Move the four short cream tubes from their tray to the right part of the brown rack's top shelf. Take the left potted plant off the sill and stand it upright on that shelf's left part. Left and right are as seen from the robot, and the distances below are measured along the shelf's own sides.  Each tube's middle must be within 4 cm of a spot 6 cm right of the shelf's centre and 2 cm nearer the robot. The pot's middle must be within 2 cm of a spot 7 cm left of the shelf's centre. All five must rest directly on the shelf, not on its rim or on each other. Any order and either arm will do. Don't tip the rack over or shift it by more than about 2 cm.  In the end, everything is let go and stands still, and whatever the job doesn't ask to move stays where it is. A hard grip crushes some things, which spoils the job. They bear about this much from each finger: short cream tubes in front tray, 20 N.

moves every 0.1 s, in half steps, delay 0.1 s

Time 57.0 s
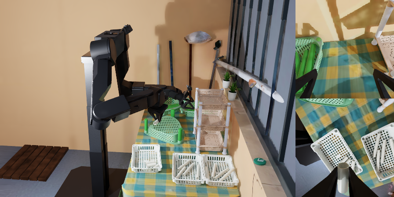C519 R521661633510596524586504449017e456625572 L584688746584554497488514402099e468663768

R572408509501480494500e601410469
R581416506501482494500
R598436512503486496500
R603448519506486497500e601448519
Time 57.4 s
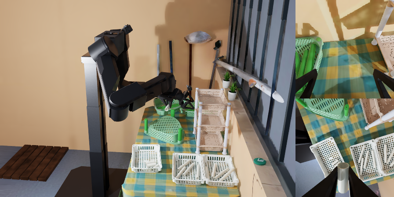C519 R536644634511596527592500461017e476611569 L584688746584554497488514402099e468663768

R614460526508486499500e607456533
R617470519506488499500
R620482525506490499500
R619486531506490501500
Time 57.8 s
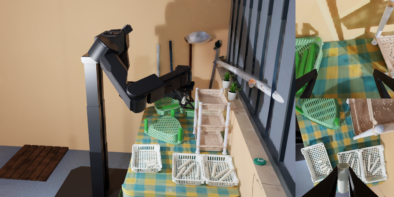C519 R558637638511594531596498472017e495603576 L584688746584554497488514402099e468663767

R616488542504490501500e606450569
R616490552502490502500e607438577
R603498561494488503500
R593506581497488504500
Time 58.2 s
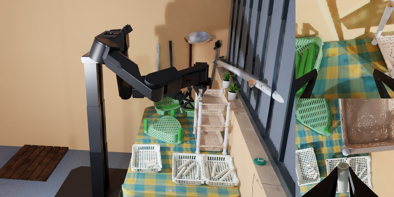C519 R580634647508594533598498482017e514595591 L584688746584554497488514402099e468663767

R578518591495488505500
R571522584495490505500e576446621
R550530558496494502500e552456590
R533544520490500501500
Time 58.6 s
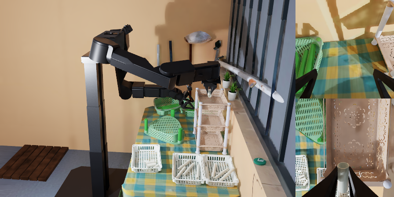C519 R593638664504595530600498492017e528590609 L584688746584554497488514402099e468663768

R509546509
R499550506
R494530513
R494512519
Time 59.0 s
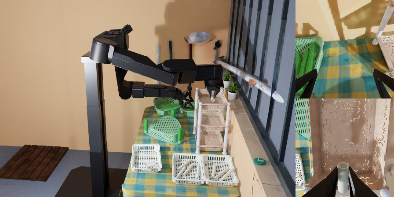C519 R595646662503596529600499490017e530588615 L584688746584554498489514402099e468663768

R496500521
R496500519
R496500519
R496500521
R498500518
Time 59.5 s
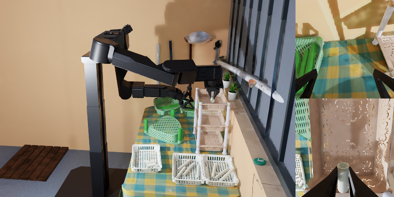C519 R595646664503596529600499491017e531589616 L584688746584554498489514402099e468663768

R497500510
hold
hold
hold
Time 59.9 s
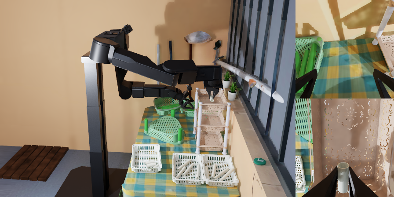C519 R594646665503595530600500492017e531589617 L584688746584554498489514402099e468663768

R501498496
hold
R502498498
hold
hold
R502498498
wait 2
R500496500
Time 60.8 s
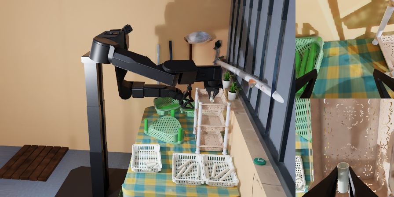C519 R595646665503595530600500491017e531589617 L584688746584554498489514402099e468663768

R500496500
R504506498
R509518493498498500500
R509526489
R506524497496502502500
R502518498
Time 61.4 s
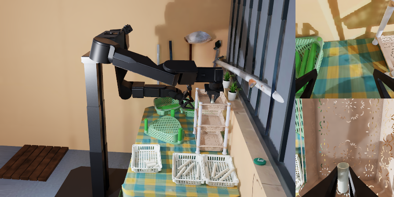C519 R596651662502596528600500492017e531590619 L584688746584554498489514402099e468663768

R500518498494500501500
R498516500
R497514504
R497514504
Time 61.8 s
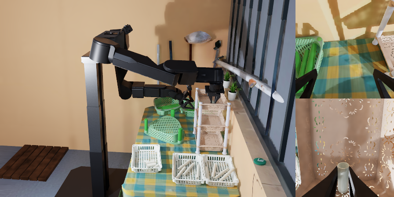C519 R597653661503596527600499491017e532590620 L584688746584554498489514402099e468663768

R496516502
R494514503
R495510505
R495508505496498502517e503492508
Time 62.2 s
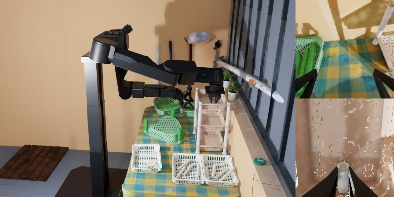C519 R597654661503596527600499491017e532590620 L584688746584554498489514402099e468663768

R495508505496498502517
R497504504498498500510
R499500506
R498496502
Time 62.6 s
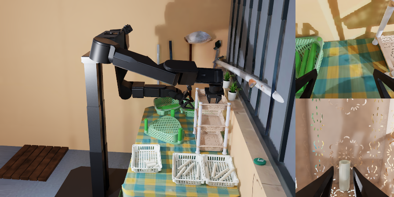C519 R596655661502597525600500491033e532589621 L584688746584554498489514402099e468663768

R500496502
R498490502
R500486496
R500474500
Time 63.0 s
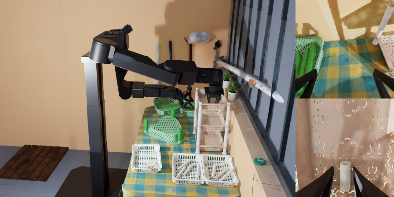C519 R596655663502597526600500492033e532589621 L584688746584554498489514402099e468663768

R502466498
R505452495506504497500
R507438489510510497500
R499426476517518494500
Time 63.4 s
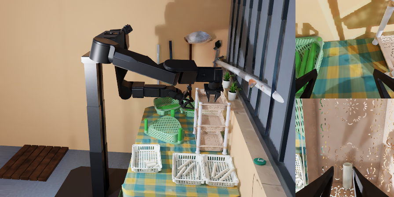C519 R595649664501596528599502490033e530589616 L584688746584554498489514402099e468663768

R492416471525526491500
R466444440527528489495
R440484421527530491495
R426506410523532493495
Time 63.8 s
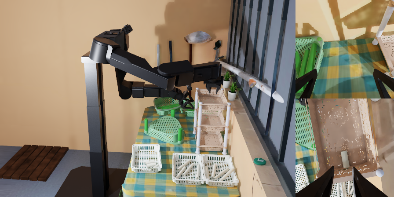C519 R592637653516589542594499466028e519592597 L584688747584554498489514402099e468663768

R432498410519534492500
R450478426517530488500
R460476434515526490500
R477482463507514493500
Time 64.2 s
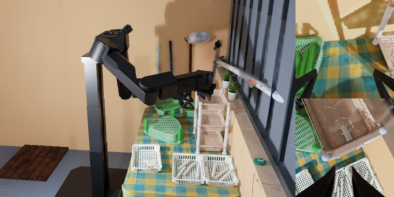C519 R582637637531583546583499444027e502599579 L584688746584554498489514402099e468663768

R484494488
R498492500
R500492500
R500494498
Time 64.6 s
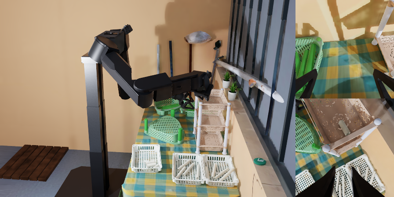C519 R580637635532583546582499443027e497600576 L584688746584554498488514402099e468663768

R502492498
R500494498
hold
hold
